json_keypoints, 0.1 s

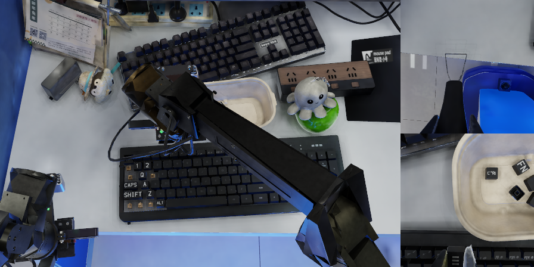R 393 60 86, 35 1 -94, 5 -100 0, 14. L 187 270 85, 19 2 -98, 7 -100 -1, 24. Camera 4 4 878, 43 3 -90, 0 -100 -3
{"right": {"points": [350.6, 58.2, 198.7, 392.2, 76.7, 86.4, 393.8, 42.9, 86.5]}, "left": {"points": [164.7, 267.9, 203.2, 188.6, 248.4, 85.2, 185.4, 291.9, 85.4]}}

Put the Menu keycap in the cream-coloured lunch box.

{"right": {"points": [382.5, 41.6, 196.2, 422.4, 57.7, 83.2, 424.1, 27.2, 83.5]}, "left": {"points": [164.9, 267.8, 203.4, 188.0, 260.1, 85.4, 186.5, 280.1, 85.6]}}
